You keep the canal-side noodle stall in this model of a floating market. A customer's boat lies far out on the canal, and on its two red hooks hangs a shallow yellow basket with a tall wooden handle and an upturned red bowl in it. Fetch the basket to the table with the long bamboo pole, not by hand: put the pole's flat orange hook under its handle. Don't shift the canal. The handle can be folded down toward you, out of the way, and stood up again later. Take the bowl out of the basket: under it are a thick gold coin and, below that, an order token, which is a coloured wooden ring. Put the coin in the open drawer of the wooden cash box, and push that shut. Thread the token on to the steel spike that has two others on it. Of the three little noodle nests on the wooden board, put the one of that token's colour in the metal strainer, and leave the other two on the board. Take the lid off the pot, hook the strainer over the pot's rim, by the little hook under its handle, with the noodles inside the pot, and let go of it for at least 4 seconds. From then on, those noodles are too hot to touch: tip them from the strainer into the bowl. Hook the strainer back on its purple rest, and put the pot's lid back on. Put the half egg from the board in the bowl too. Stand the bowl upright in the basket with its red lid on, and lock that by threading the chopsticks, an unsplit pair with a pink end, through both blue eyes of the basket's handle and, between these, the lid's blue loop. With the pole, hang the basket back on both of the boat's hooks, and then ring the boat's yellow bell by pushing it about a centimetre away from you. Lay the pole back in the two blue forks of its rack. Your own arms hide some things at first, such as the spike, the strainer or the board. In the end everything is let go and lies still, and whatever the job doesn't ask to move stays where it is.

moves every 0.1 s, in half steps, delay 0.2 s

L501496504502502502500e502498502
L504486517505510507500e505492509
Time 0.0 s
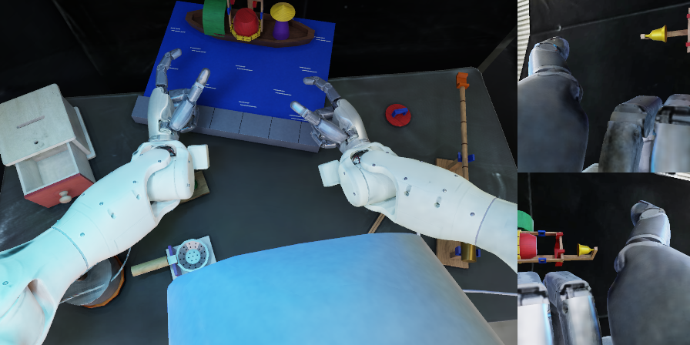C568 R519657353409489539472449419095e604619265 L469644362572476565447542574095e415616252

L508476529506520515500e508486517
L511472540507526525500e511480524
L508474545504530533500e515474528
L504482545499532540500e516470530
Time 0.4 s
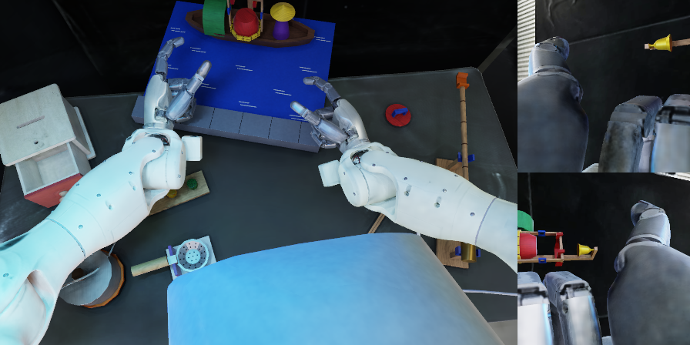C568 R519657353409489539472449419095e604619265 L471640368582482554453533582095e417614255

L491492541494528548500e518466531
L477502537490524551500e517464528
L464510532486518549500e519466527
L457514525485510542500e515472522
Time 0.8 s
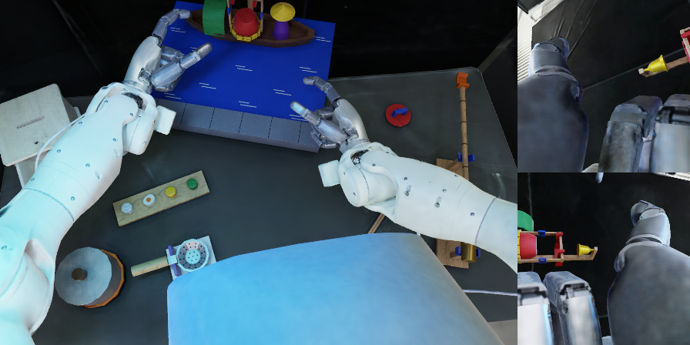C568 R519657353409489539472449419095e604619265 L468638377593515535462522590095e420608260

L460512517486506534500e512478516
L473506509491504521500e509486509
L491500505497500508500e503494504
hold
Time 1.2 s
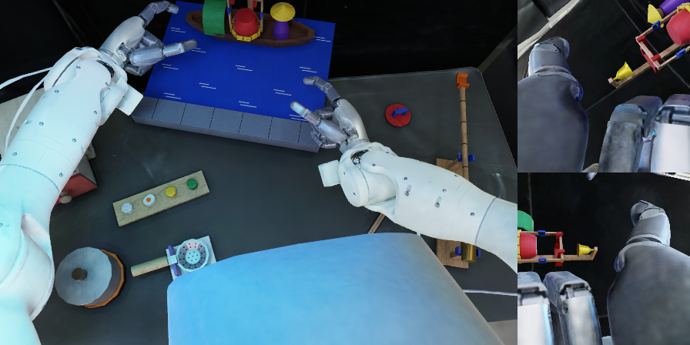C568 R519657353409489539472449419095e604619265 L460640381587541527462521590095e423603264

hold
hold
hold
R500480500500500500460
R500460500500500500460
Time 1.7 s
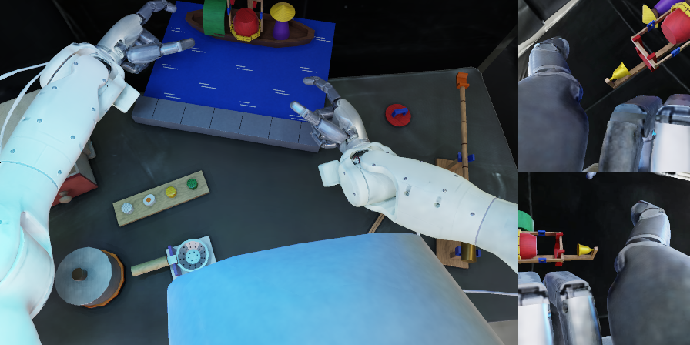C568 R519657353409489539472449419095e605618265 L460640381587542527462522590095e423602264

R502472502500500500480
R502494502
hold
hold
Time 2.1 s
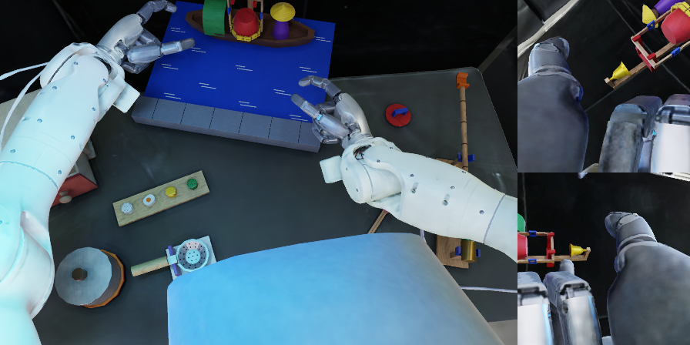C568 R519652353408488539472449419050e606616265 L460640381587542527462522590095e423602264

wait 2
R506502501e504496501
R520506504495498495500e510484501
R541512511491496489500e522468501
R566518516486494484500e530454500
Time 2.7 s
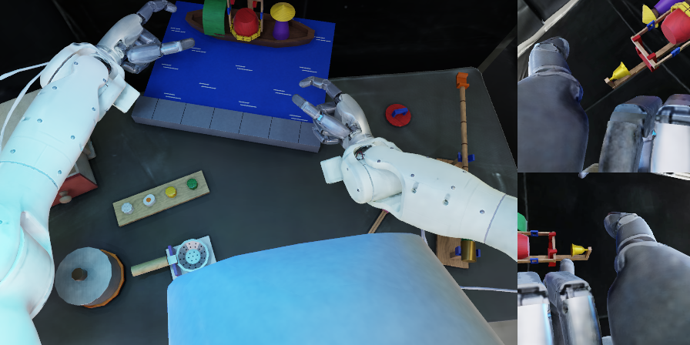C568 R520653353408491538472448419050e608614265 L460640381587542527462522590095e423602264

R594522520480496481500e539440497
R624520522476498479500e546430490
R651516515472502478500e549426478
R677510504468506482500e553424464
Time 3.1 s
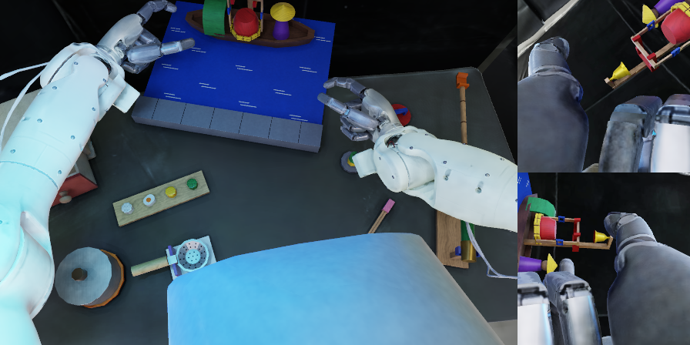C568 R540658356406508534468440426050e615603264 L460640381587542527462522590095e423602264

R693504488465510488500e553428450
R703498469463516491500e552436438
R698494446460518499500e550446426
R683498420461518507500e545462417
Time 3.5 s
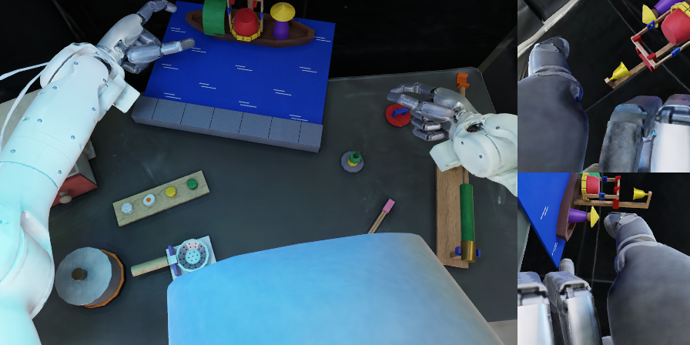C568 R580660353411528536456427447050e626589254 L460640381587542527462522590095e423602264

R660504401462518515500e539478412
R627508389465516524500e533494413
R589514384470512530500e525510416
R554520388473508535500e518522424
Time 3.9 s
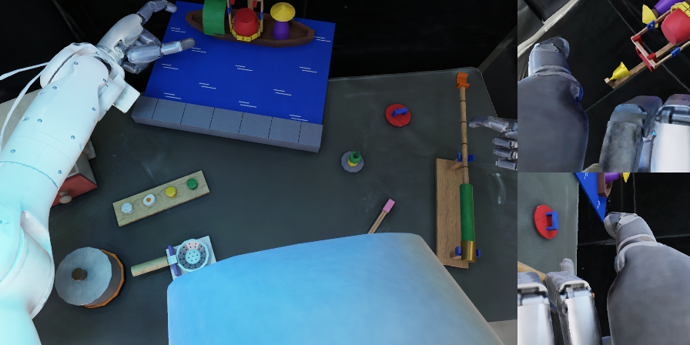C568 R614661332412529538461411477050e634583237 L460640381587542527462522590095e423602264

R525526394475504535500e511530433
R504528404480500534500e505534442
R485520424488498531500e503544448
R470516438492496533500e499544458
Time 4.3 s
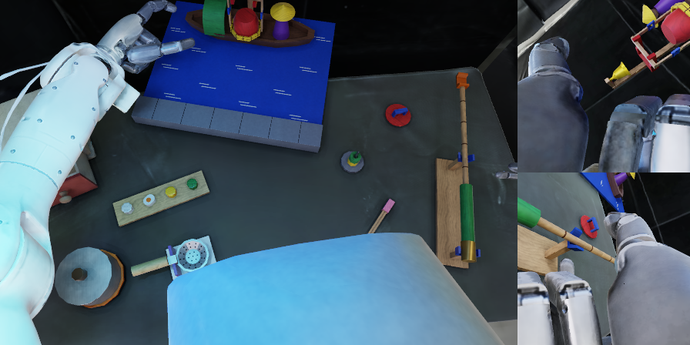C568 R620667308408512536486401496050e637589223 L460640381587542527462522590095e423602264

R475514457493496523500e497532475
R486504480498498512500e497516490
R495502493e499506496
hold
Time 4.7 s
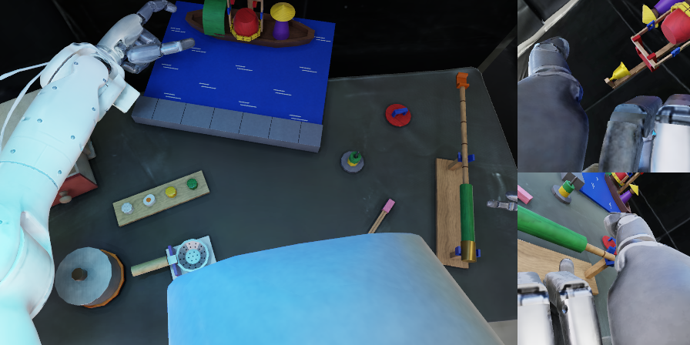C568 R616669300406500534500400500050e637594218 L460640381587542527462522590095e423602264

hold
hold
hold
R496510501
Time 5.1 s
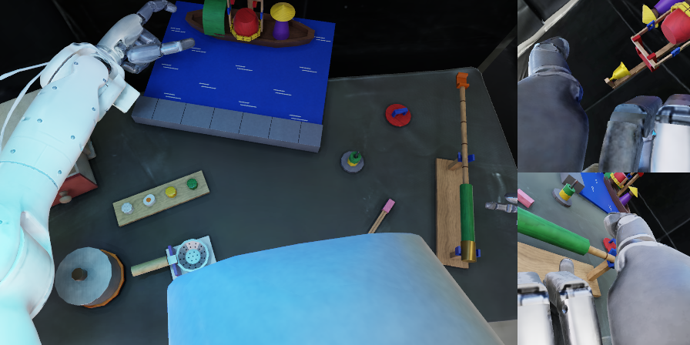C568 R616669300406499534501400500050e637595218 L460640381587542527462522590095e423602264

R492522503
R489524507e498512512
R487524506e497516508
R489520507
R488526502
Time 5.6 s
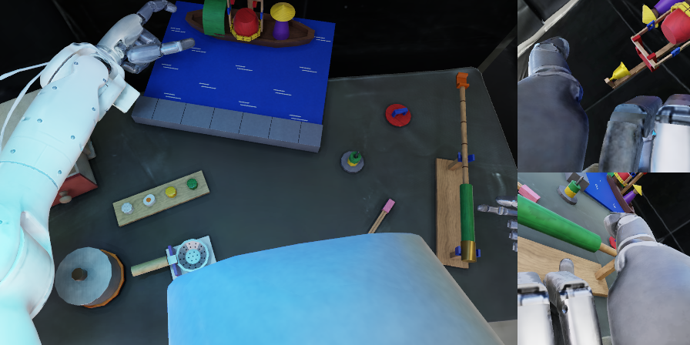C568 R614674301406499534501400500050e636598218 L460640381587542527462522590095e423602264

R492516503
R485506506
R479502509
R474502511
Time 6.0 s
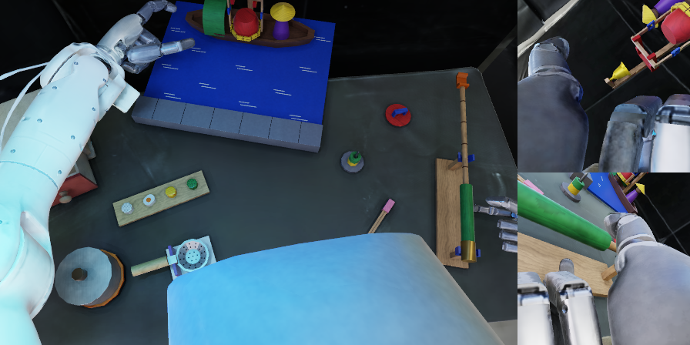C568 R611677301406499534501400500050e635602218 L460640381587542527462522590095e423602264

R474502511
R483502506
R494502503
R496502501
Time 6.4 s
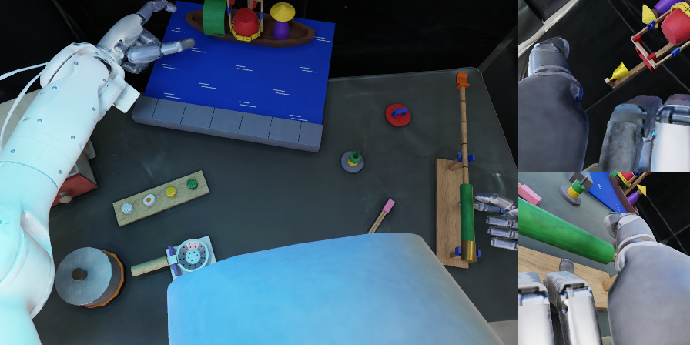C568 R606677303406499534501400500050e635603218 L460640381587542527462522590095e423602264

R496500499498500498460
R498500500498500498460
R502500502500500500477
R502500502500500500483
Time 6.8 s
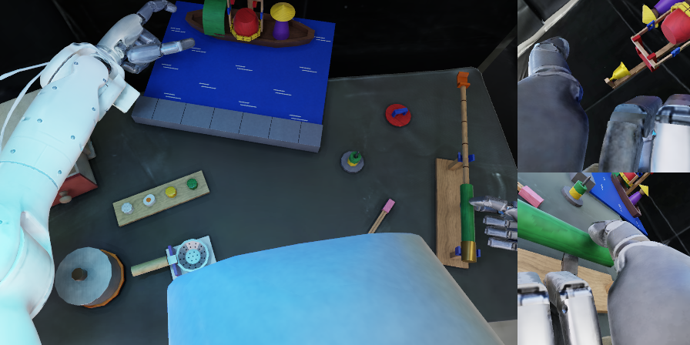C568 R606678303406500534500400501019e635603218 L460640381587542527462522590095e423602264

R500500500500500500483
R500500500500500500483
R500462500
R500422500
R500412500
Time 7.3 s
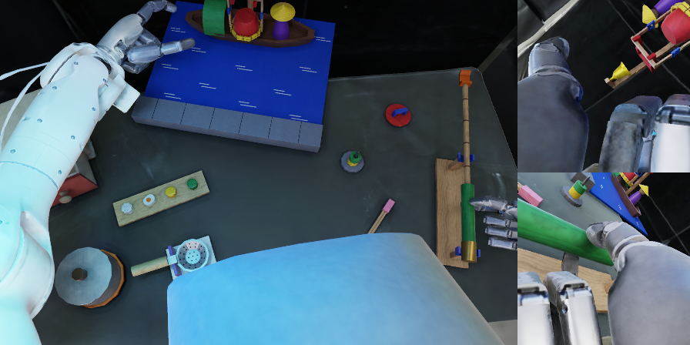C568 R606674303406499534501400500019e634595223 L460640381587542527462522590095e423602264

R492418499e454336623
R502450502
R501484504
hold
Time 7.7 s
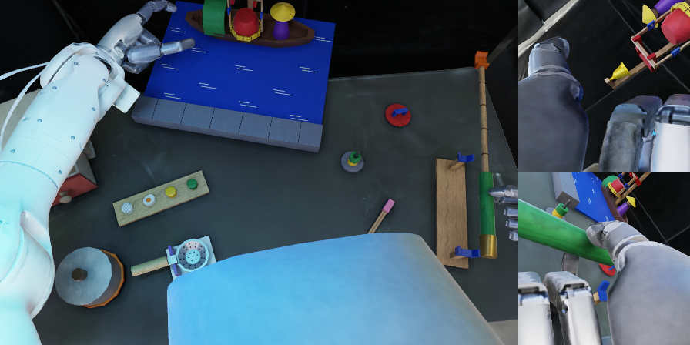C568 R606659303406500534500400501019e632568240 L460640381587542527462522590095e423602264

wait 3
R496500501e500500500
R481504510501498496490e497500506
R461510521501494492490e494500513
R444512529502492488490e492500519
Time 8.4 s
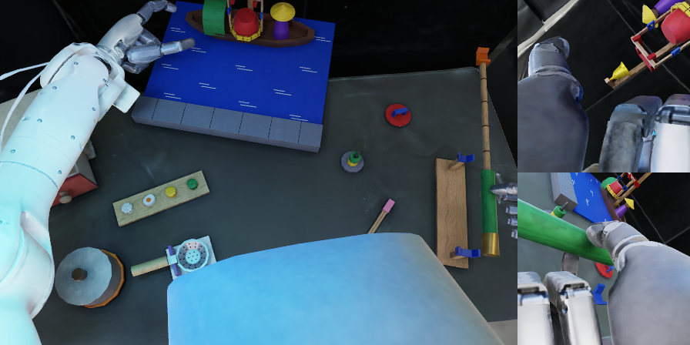C568 R604659304406501533499400501019e631567241 L460640381587542527462522590095e423602264

R428514531500490486490e489500523
R411512533502488484490e488500529
R399512532502486482490e486504532
R390508528504484482490e484506532
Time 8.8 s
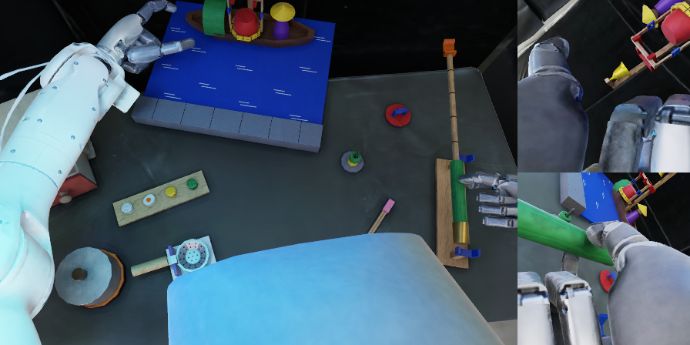C568 R588662311404510526489401499019e629567246 L460640381587542527462522590095e423602264

R384504524506486485490e484510534
R385500518508486485490e484512532
R390496510508486487490e484512530
R397490505509490489490e484512528
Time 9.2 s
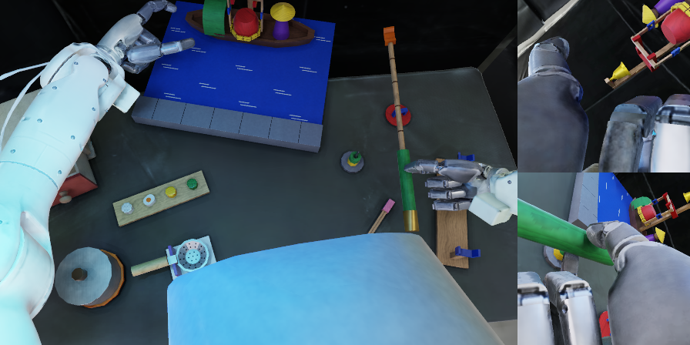C568 R564662317404521517477403492019e626569252 L460640381587542527462522590095e423602264

R409488501509492491490e487512525
R426486499507492495490e490512519
R446488497504494497490e492510513
R470494498504498497490e495506507
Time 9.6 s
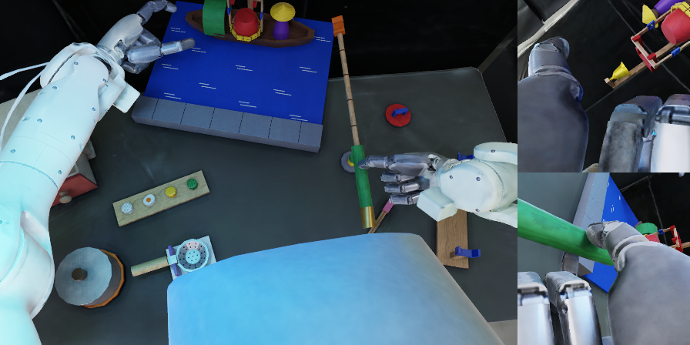C568 R544660317404526511472405485019e623571257 L460640381587542527462522590095e423602264

R490498499e498502504
hold
hold
hold
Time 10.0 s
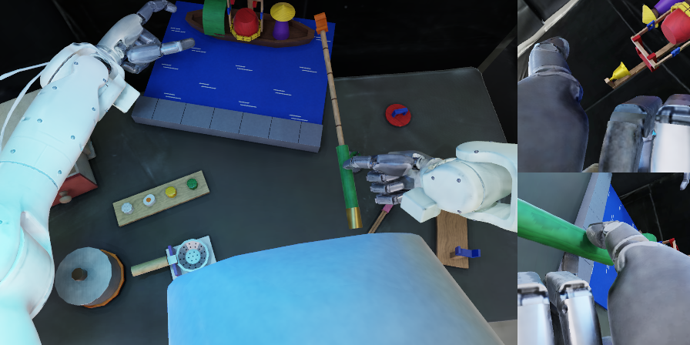C568 R541659317404527511471406483019e622572259 L460640381587542527462522590095e423602264

hold
R496502503e498502504
R485502510502498498490e490506513
R467504518504498499490e483512524
R449506524504498499490e474522533
R432508526504498499490e467532540
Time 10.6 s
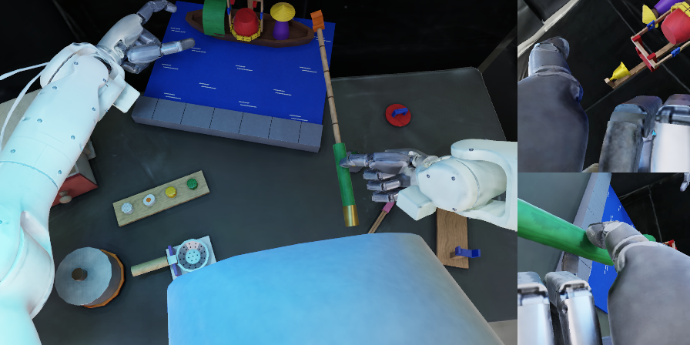C568 R537659319405528511471406481019e620574262 L460640381587542527462522590095e423602264

R412508525504498501490e460542545
R396508523503498504490e454554547
R385504520501500510490e448566542
R377500513498504514490e445576535
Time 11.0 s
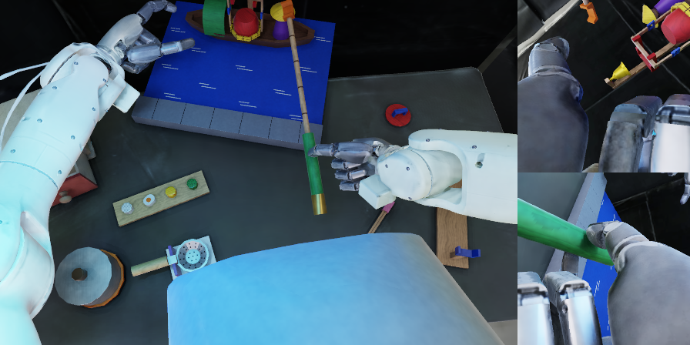C568 R519660326404526511472407477019e612583270 L460640381587542527462522590095e423602264

R378498507496510518490e444582527
R384496506491514521490e443586517
R397494505485516522490e445588507
R413494505483518522490e448584495
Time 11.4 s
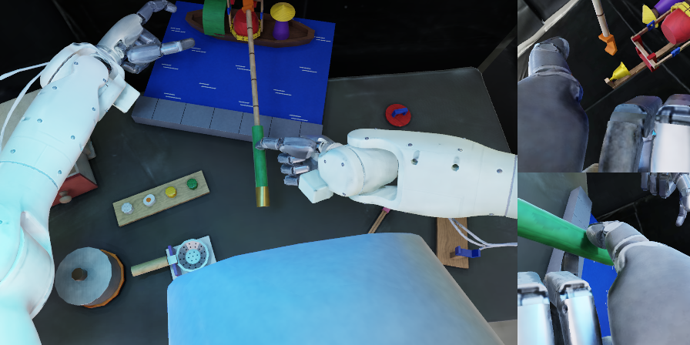C568 R491659329403512518484403483019e599601276 L460640381587542527462522590095e423602264

R431498505481518520490e453578488
R449502506480518518490e460568485
R465504506482518514490e466554484
R477506505487514510490e476540485
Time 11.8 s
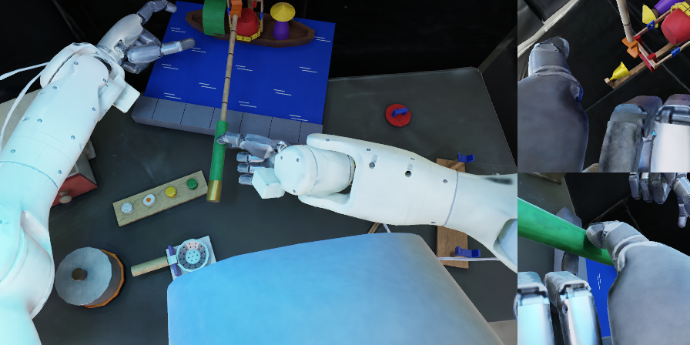C568 R478658330404503529496400496019e591615275 L460640381587542527462522590095e423602264

R488504502491508507490e485524490
R496502501e495508495
hold
hold
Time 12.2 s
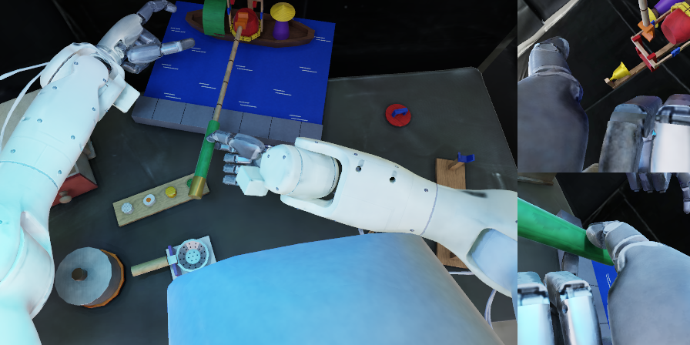C568 R475659331407500536501400503019e587621273 L460640381587542527462522590095e423602264

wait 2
R501500510
R503498523
R505498527502498502490
R505498527
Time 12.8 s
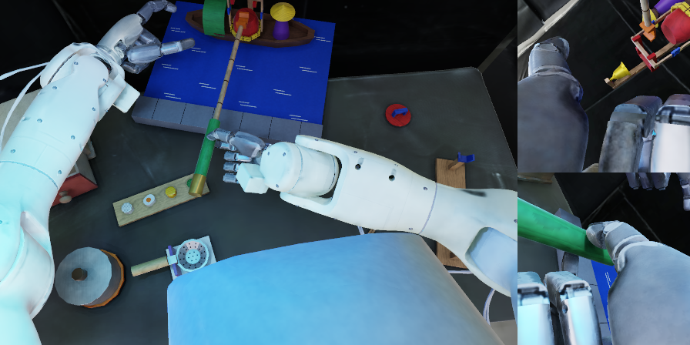C568 R475659334407500536501400503019e586621273 L460640381587542527462522590095e423602264

R507498527
R505496527
R505498527
R504498519500498502490
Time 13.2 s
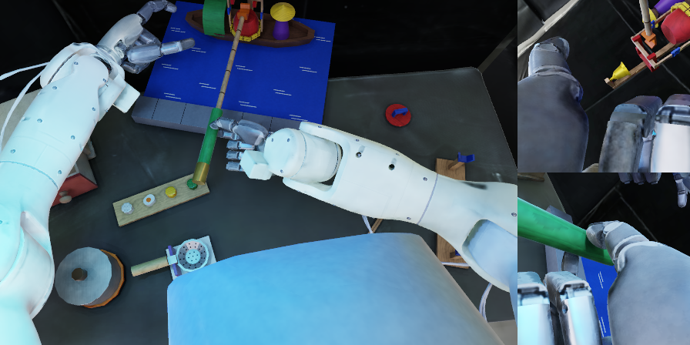C568 R477659339406499535502400503019e585619275 L460640381587542527462522590095e423602264

R502498516
R503496521
R502486512
R499476504
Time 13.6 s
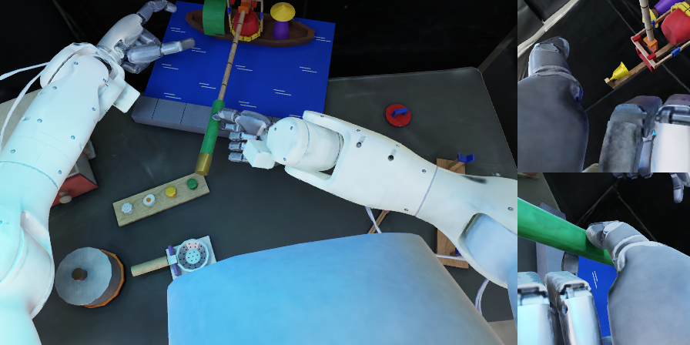C568 R478658344406499535503400503019e584618276 L460640381587542527462522590095e423602264

R500468500
R502462500
R500470498e509476509
R499480494e507480507
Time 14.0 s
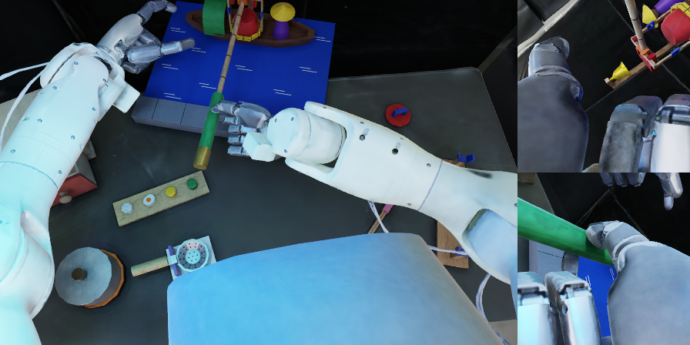C568 R477652344406499534503400503019e585615277 L460640381587542527462522590095e423602264

R498488486
R497496477
R495498473
R495498473
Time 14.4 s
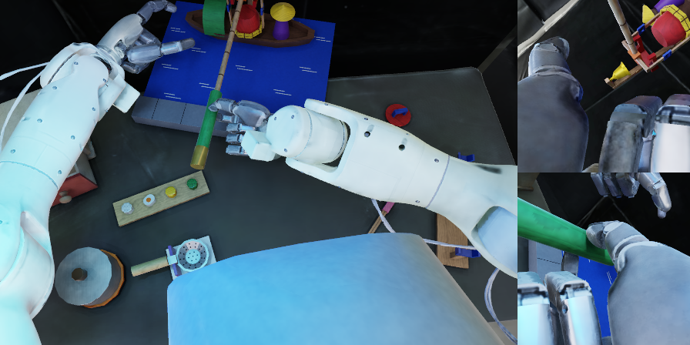C568 R477649341406499534503400503019e587613277 L460640381587542527462522590095e423602264

R495498475
R497498475
R497498475
R498500484
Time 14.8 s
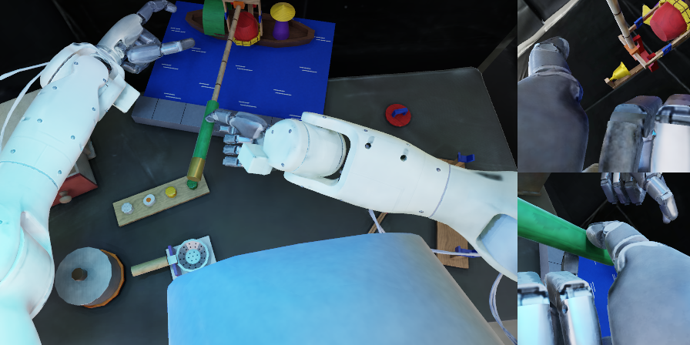C568 R475649335406499534503400503019e588615276 L460640381587542527462522590095e423602264

R498500486
R496498481e504492502
R496498481e503490504
R498496486
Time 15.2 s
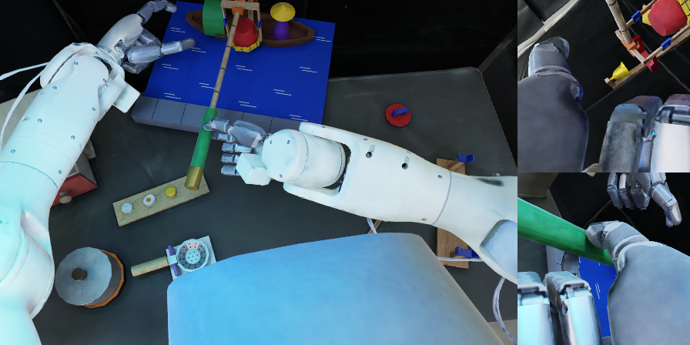C568 R475649330406499534503400503019e589616276 L460640381587542527462522590095e423602264

R498498486
R498498488
R499490492
R499484492
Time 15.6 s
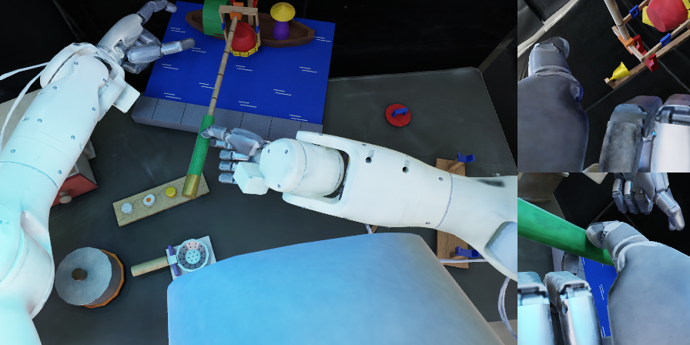C568 R474648327406499534503400503019e590615276 L460640381587542527462522590095e423602264

R501472496
R500464498e506470513
R500476500e505474511
R502492502
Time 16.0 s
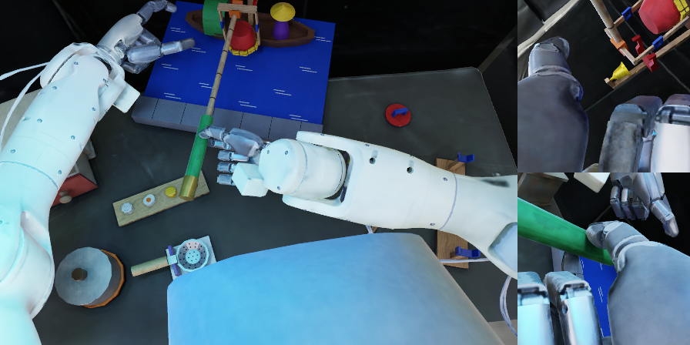C568 R474643326406499534503400504019e590613276 L460640381587542527462522590095e423602264

hold
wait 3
R508498497502498498490e510492499
R530492486506488497490e536466499
R560484471511476495490e568436490
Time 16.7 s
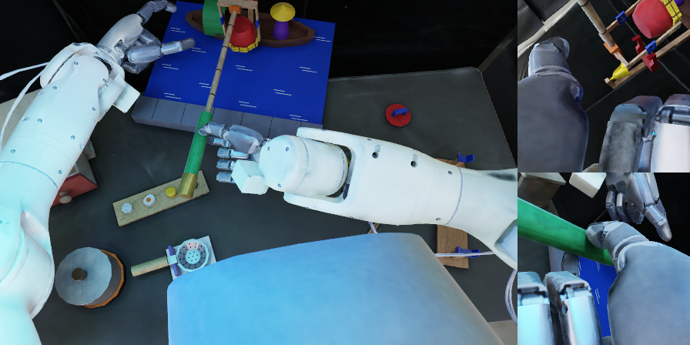C568 R474642326406499534502400503019e594608277 L460640381587542527462522590095e423602264

R592482457511468495490e592414475
R617482438505464495490e605406455
R627482421499466494490e605410433
R618478408494468499490e593424417
